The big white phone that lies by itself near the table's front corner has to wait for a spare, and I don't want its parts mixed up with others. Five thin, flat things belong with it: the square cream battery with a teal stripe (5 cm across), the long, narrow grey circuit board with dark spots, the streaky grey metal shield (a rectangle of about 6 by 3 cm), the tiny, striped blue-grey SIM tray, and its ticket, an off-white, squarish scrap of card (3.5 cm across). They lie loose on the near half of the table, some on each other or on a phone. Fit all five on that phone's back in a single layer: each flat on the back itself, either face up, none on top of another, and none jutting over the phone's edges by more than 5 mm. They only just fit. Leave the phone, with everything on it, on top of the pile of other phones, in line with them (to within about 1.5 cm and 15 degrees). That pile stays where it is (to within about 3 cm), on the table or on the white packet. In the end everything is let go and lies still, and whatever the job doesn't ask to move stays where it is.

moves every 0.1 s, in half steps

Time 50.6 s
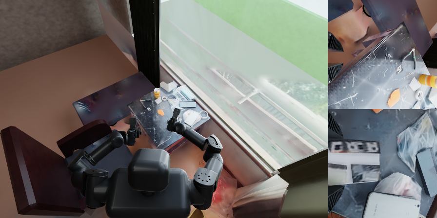C557 R530819420518587546593500463076e572742330 L452806401505577564600500493019e385755308

R552484524500512500490
R554482528500512500490
R552484526502510500490
R552486526502510500490
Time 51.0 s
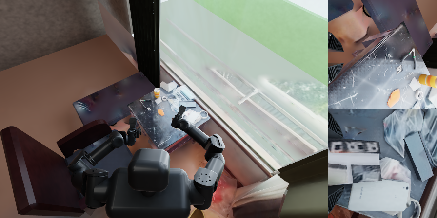C557 R540817424522587545590500456076e574740331 L452806401505577564600500493019e385755308

R558488528500512500490
R552486526502512500490
R554488528502512500490
R558494530500512500490
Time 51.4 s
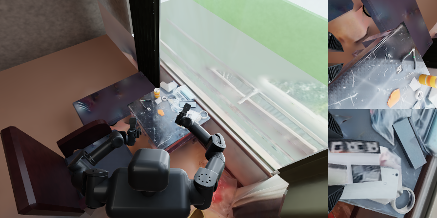C557 R550816428525587543586500450076e575738332 L452806401505577564600500493019e385755308

R552492526502512500490e494498504
R542494521502510500490e492500503
R535502518500508502490
R541502517500508500490
